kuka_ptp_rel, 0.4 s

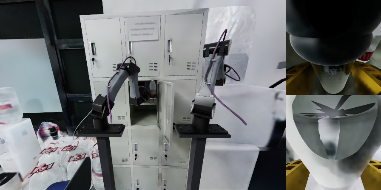R joints -42 113 59 57 -24 -3, 446 -541 220, 95 -31 5, -31 -95 7, 92. L joints -26 137 54 81 -27 -1, 502 67 56, 100 1 -4, 1 -100 -1, 74. Camera -395 7 274, 97 5 -23, 5 -100 -3

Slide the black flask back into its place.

R: PTP_REL {A1 -0.71, A2 -2.63, A3 -3.97, A4 1.39, A5 -0.70, A6 0.27}
R: GRIP(93.0)
L: PTP_REL {A1 0.87, A2 2.79, A3 0.94, A4 1.63, A5 -3.74, A6 -0.28}
L: GRIP(63.0)
